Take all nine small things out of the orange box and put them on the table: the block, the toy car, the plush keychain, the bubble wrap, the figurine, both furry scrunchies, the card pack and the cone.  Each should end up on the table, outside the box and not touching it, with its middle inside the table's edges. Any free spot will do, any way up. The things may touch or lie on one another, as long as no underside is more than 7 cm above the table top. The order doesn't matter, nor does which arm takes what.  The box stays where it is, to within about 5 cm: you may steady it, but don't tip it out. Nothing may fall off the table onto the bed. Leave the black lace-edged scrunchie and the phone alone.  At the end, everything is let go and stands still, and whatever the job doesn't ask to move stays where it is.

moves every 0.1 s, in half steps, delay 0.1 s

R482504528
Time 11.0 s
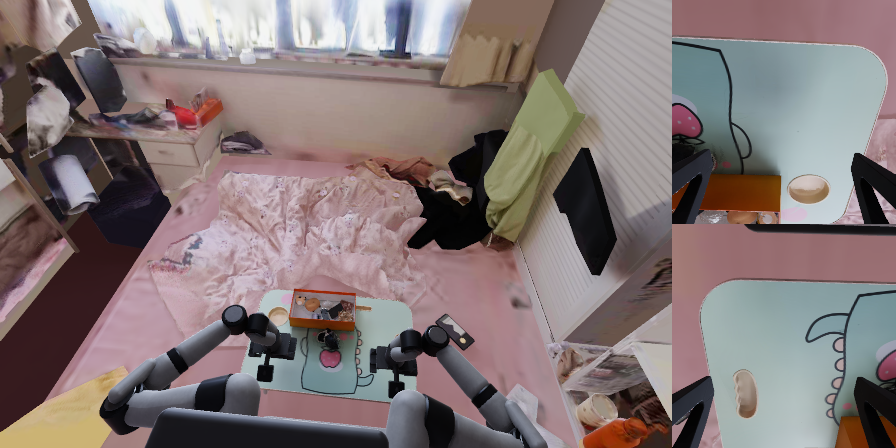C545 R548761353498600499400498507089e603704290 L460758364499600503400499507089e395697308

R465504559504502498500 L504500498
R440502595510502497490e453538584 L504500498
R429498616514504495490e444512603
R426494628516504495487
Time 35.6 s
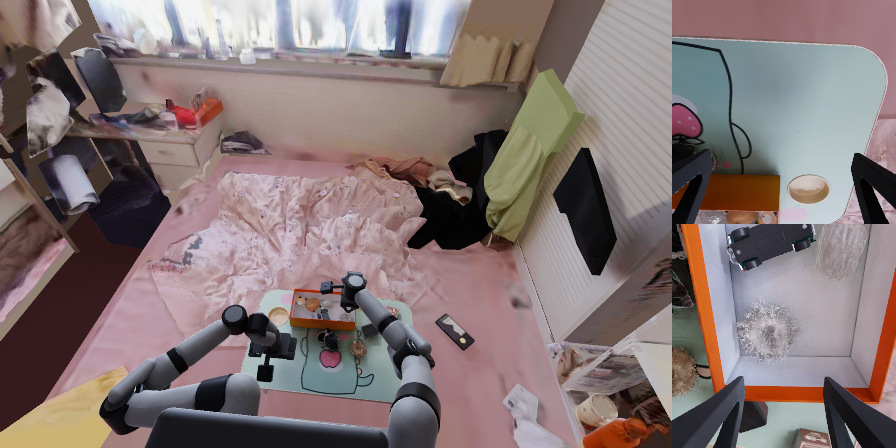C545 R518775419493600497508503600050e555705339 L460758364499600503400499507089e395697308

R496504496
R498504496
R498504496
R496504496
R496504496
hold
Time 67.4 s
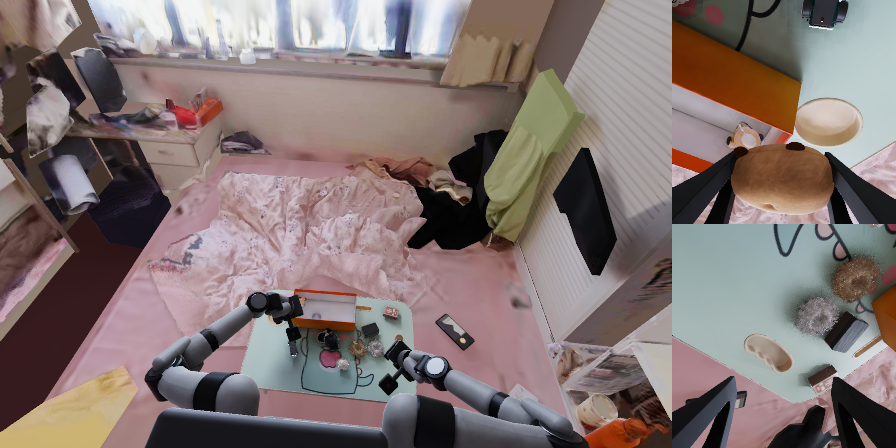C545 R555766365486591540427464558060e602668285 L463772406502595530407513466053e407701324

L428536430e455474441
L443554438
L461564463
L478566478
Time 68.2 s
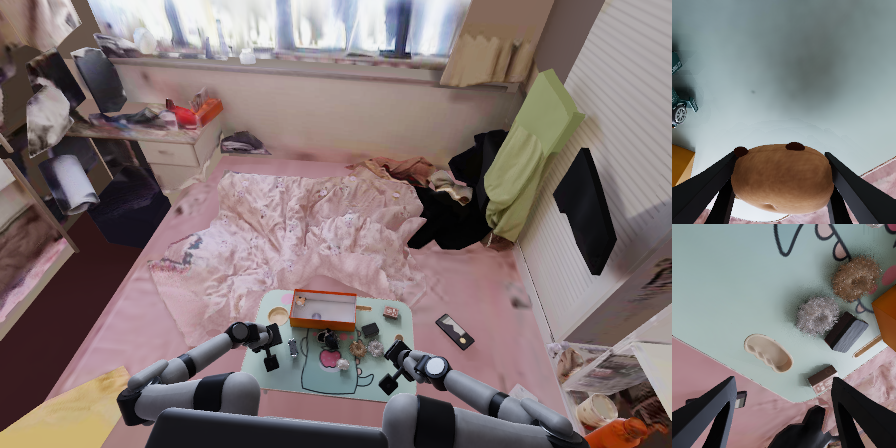C545 R555766365486591540427464558060e602668285 L447791391502596529407512465053e399701313

L502514502500498500523
L502506502500498500523
L498502502502498500515
hold
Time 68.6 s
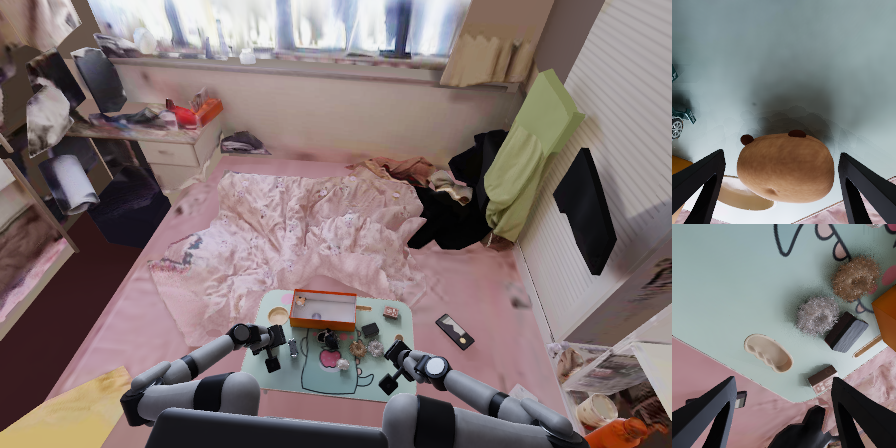C545 R555766365486591540427464558060e602668285 L448793391502596529407512465073e400703313

hold
hold
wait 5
L496470498
L492438499
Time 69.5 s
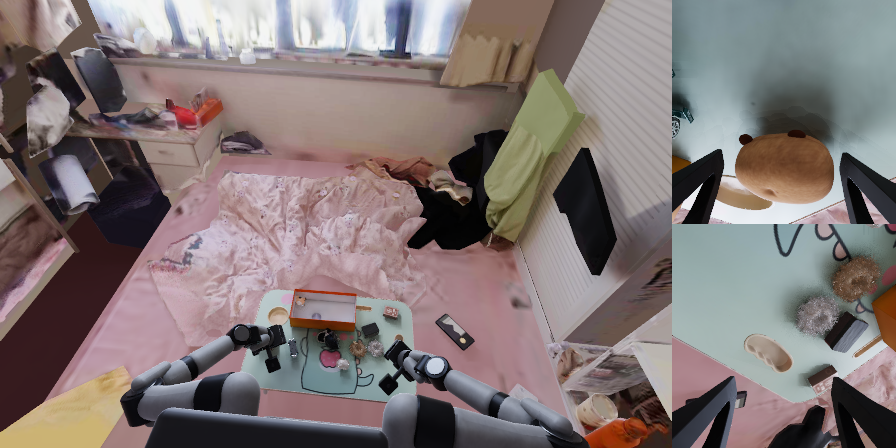C545 R555766365486591540427464558060e602668285 L448793391502596529407513465074e399701313

L488406503502490500500
L485390509506480500500
L496406524508472499495
L507426538508464499495
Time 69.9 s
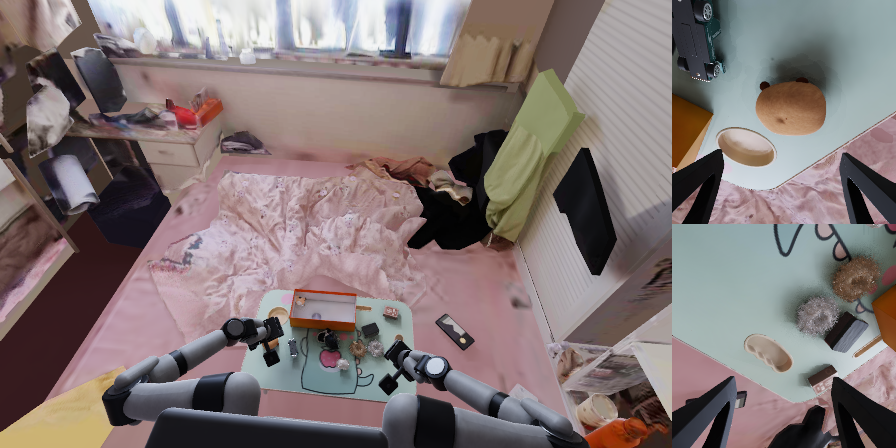C545 R555766365486591540427464558060e602668285 L447776391501595531411515456074e397692311

L535452559512454495490
L558470572511450491490
L573482586515442489490
L572488598517432491490
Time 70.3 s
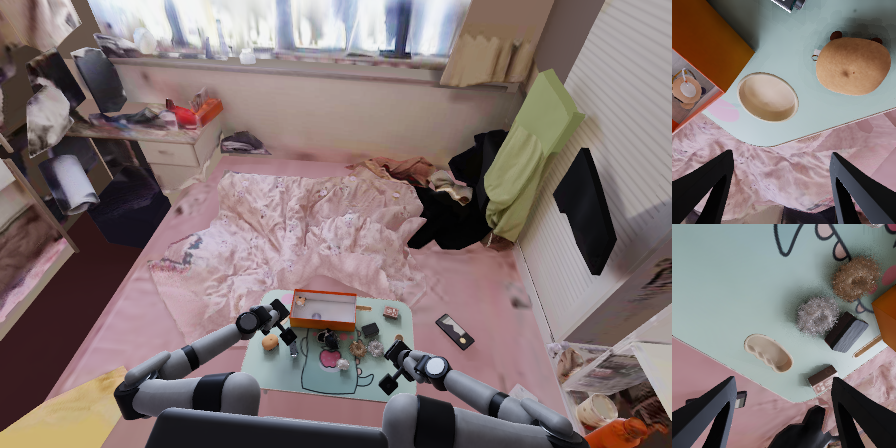C545 R555766365486591540427464558060e602668285 L452768401493593537428521434061e399696315

L582494598515434489490
L592496595513440487491
L577500580511458491495
L563506563507472493500
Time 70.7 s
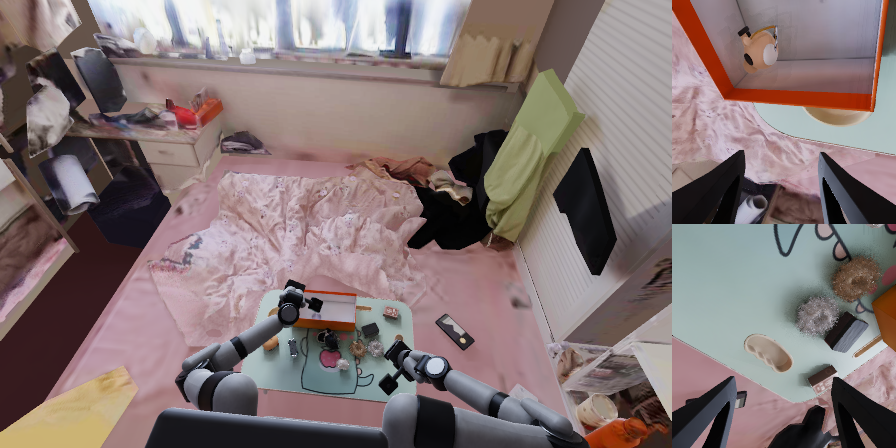C545 R555766365486591540427464558060e602668285 L465768423477588542473535410046e422716330

L537520535502484496500
L520526518500492498500
L507518511
L500518506
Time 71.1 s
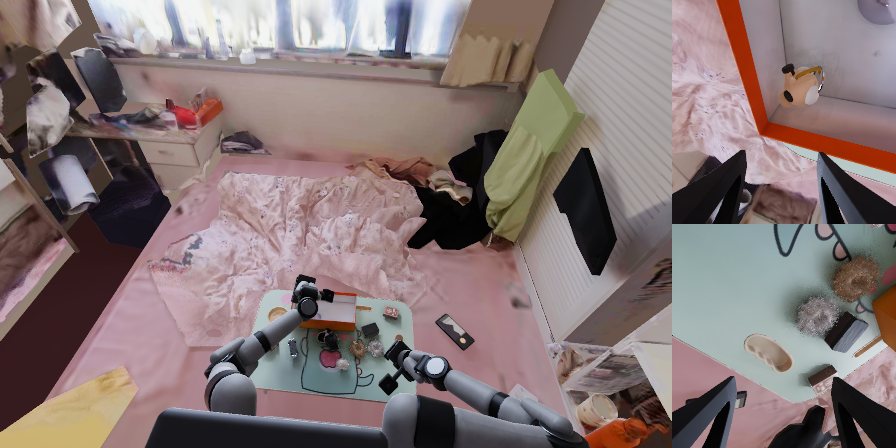C545 R555766365486591540427464558060e602668285 L472772430474587541482537409045e435720336

L500510502
Le498492504
Le496490504
hold
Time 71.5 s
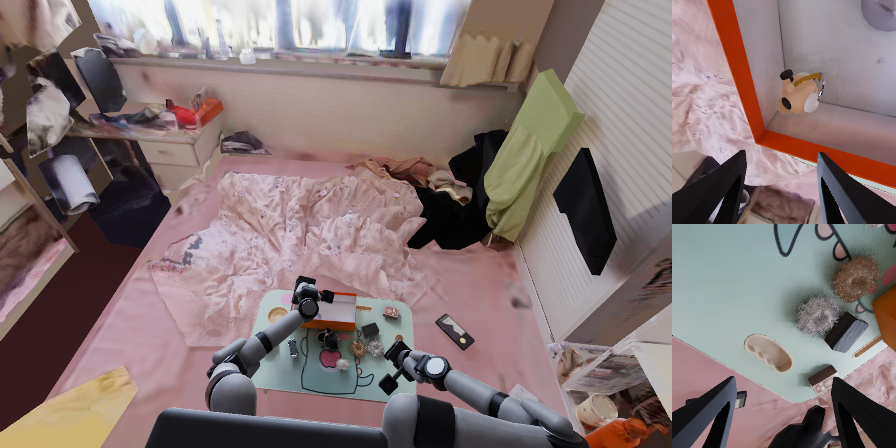C545 R555766365486591540427464558060e602668285 L472774430474587541483538409045e436720336

L498496502
L498498502
hold
hold
hold
